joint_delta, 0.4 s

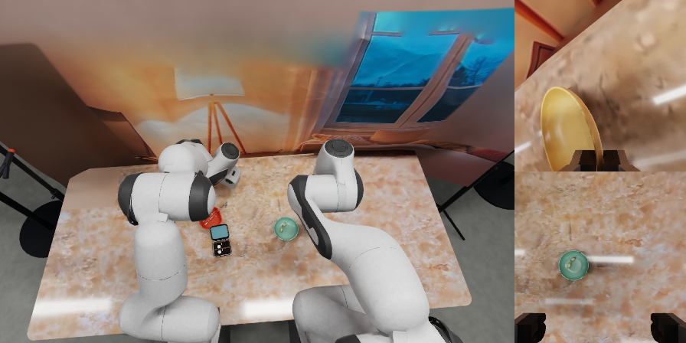R joints 1 -37 -1 -159 0 120 44, 329 -221 315, -2 1 -100, 2 -100 -1, 78. L joints -9 31 0 -122 48 150 19, 566 164 70, 15 35 -92, -39 -84 -38, 5. Camera -99 -12 1235, 51 -1 -86, -5 -100 -2

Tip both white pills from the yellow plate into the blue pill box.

L511549500528494534509495
